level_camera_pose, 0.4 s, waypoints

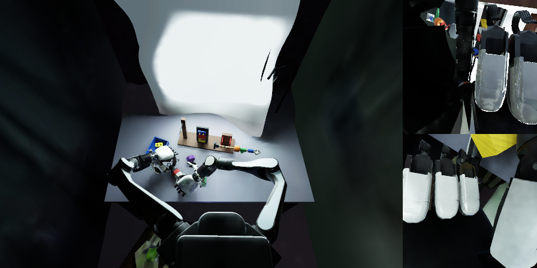R -88 1220 406, 4 100 -4, 74 0 67, 44, tips 42 111 74, 46 40 80, 22 79 11, 36 77 -2, 48 76 -19. L -173 1223 501, 47 77 -43, 70 -3 71, 24, tips 20 -98 80, 21 -47 81, 16 -73 18, 32 -72 8, 49 -71 -4. Camera 1248, 0 86 51, 100 0 0
R478805351504600496574500567044t500500500i500500500m500500500r500500500l500500500 L457806375547577457570497571024t500500500i500500500m500500500r500500500l500500500

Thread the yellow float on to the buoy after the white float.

R474805355504600496575500567027 L457806375547577457570497571010t499500500
